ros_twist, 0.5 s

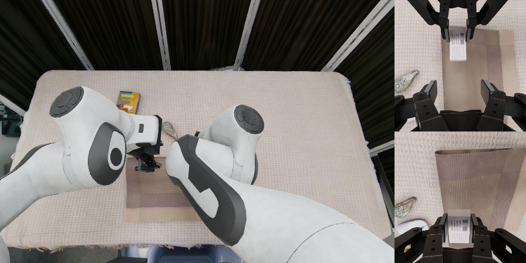R 430 -11 151, -1 35 -94, -100 -4 0, 28. L 425 89 202, 1 -34 -94, -100 -4 0, 58. Camera 243 -24 842, 38 0 -93, 5 -100 2

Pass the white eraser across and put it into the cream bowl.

right_twist: {linear: {x: 0.008, y: 0.024, z: 0.010}, angular: {x: 0.00, y: 0.00, z: 0.00}}
right_gripper: {position: 0.000}
left_twist: {linear: {x: 0.008, y: -0.018, z: -0.010}, angular: {x: -0.05, y: 0.00, z: 0.01}}
left_gripper: {position: 0.058}
